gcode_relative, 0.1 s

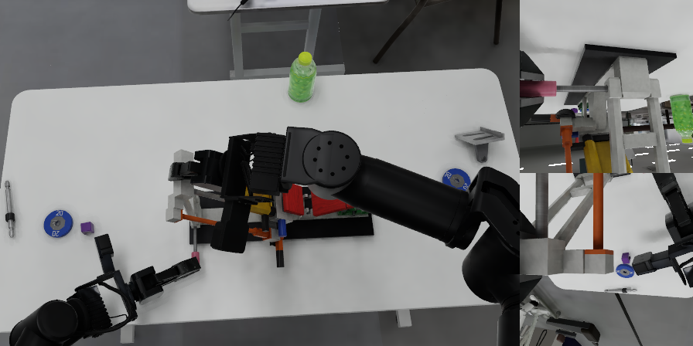R 491 140 262, 26 68 -69, 1 71 70, 28. L 373 153 49, 39 -89 -24, 1 -26 97, 16. Camera 154 25 1107, 37 -2 -93, -6 -100 0

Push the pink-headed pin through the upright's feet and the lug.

T1 G91 G1 X0.0 Y0.0 Z0.0 A0.0 B0.0 C0.0 S0.0
T2 G91 G1 X3.8 Y-0.2 Z0.0 A0.0 B0.0 C0.0 S0.0
